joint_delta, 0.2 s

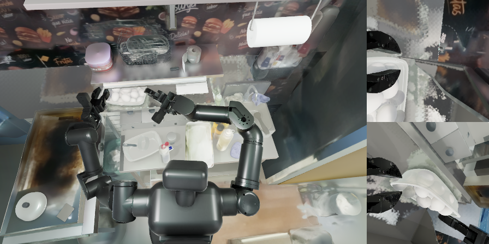R joints 71 -167 -69 -92 2 21 14, 606 200 434, 62 67 -40, -3 53 85, 29. L joints -22 36 23 -108 43 56 -5, 626 464 430, 98 -5 -19, -2 -99 13, 35. Camera -89 23 1362, 47 -2 -88, -1 -100 2

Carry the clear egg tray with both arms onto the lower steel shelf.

R483555500415501530509501 L533508568435537558509501
